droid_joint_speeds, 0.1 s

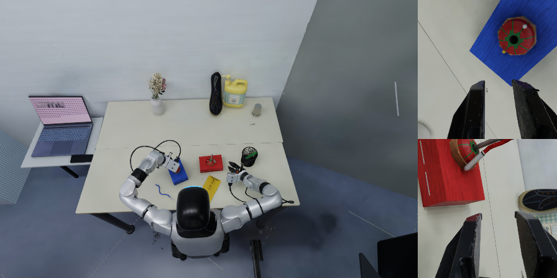R joints -72 -87 109 -2 13 -26 -24, 326 -175 115, 76 56 -34, 48 -13 86, 24. L joints -87 71 -76 4 -7 -3 -62, 351 149 139, 32 -24 -92, -76 51 -40, 21. Camera -195 -49 1213, 54 -1 -84, -5 -100 -1

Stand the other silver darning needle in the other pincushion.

[0.01, 0.00, 0.00, -0.01, -0.01, 0.00, -0.01, 0.71, 0.18, 0.20, 0.02, -0.04, 0.48, -0.04, -0.10, 0.74]
